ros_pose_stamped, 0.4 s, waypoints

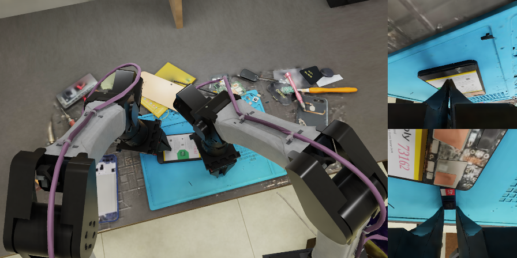R 241 -47 16, -3 -1 -100, 25 -97 0, 15. L 313 74 20, 0 -24 -97, 94 -34 8, 0. Camera 50 38 809, 36 -5 -93, -13 -99 0
right_pose: {position: {x: 0.2411, y: -0.0475, z: 0.0158}, orientation: {x: 0.992, y: 0.124, z: -0.014, w: 0.001}}
right_gripper: {position: 0.0146}
left_pose: {position: {x: 0.3125, y: 0.0736, z: 0.0201}, orientation: {x: 0.814, y: 0.568, z: -0.071, w: 0.099}}
left_gripper: {position: 0.0000}

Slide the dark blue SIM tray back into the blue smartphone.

right_pose: {position: {x: 0.2439, y: -0.0475, z: 0.0174}, orientation: {x: 0.993, y: 0.118, z: -0.010, w: 0.001}}
right_gripper: {position: 0.0087}
left_pose: {position: {x: 0.3091, y: 0.0795, z: 0.0062}, orientation: {x: 0.815, y: 0.570, z: -0.069, w: 0.073}}
